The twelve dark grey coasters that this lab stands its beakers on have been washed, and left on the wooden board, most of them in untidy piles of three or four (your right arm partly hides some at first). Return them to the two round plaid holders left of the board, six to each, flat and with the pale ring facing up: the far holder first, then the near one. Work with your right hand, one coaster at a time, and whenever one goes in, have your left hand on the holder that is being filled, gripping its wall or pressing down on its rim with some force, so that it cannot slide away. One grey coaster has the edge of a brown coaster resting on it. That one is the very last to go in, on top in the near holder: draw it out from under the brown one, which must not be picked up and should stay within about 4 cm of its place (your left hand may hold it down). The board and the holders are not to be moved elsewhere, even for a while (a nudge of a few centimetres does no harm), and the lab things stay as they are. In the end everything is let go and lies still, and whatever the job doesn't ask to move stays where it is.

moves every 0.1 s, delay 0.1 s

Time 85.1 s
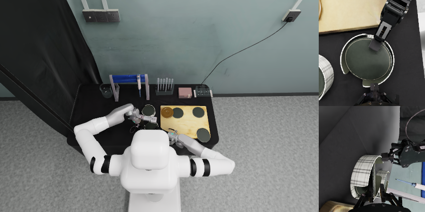C561 R500820377425541552466409524015e610766297 L481824380528596498492501400000e396744340

R517499490 L499505499
R525492485 L499505499
R529482482 L499505499
R543484483500507500500 L499505499
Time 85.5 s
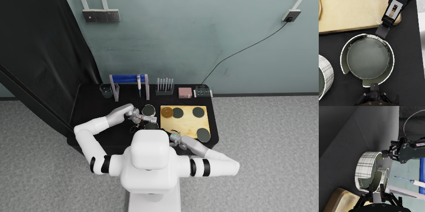C561 R507817373425541552467409523015e615760293 L481824380528596498492501400000e396744340

R555492484500514500500 L499505499
R561502481499517499500 L499505499
R562506481498517499500 L499505499
R563507481498517499500 L499505499
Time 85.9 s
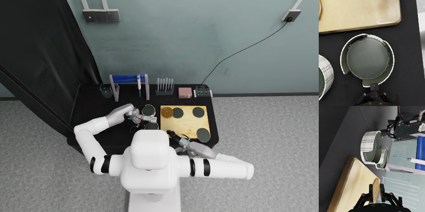C561 R529813367436539566473408528015e624742287 L481824380528596498492501400000e396744340

R563507482498517498500 L499505499
R562508481498516498500 L499505499
R561507481498516499500 L499505499
R562507481498517498500 L499505499
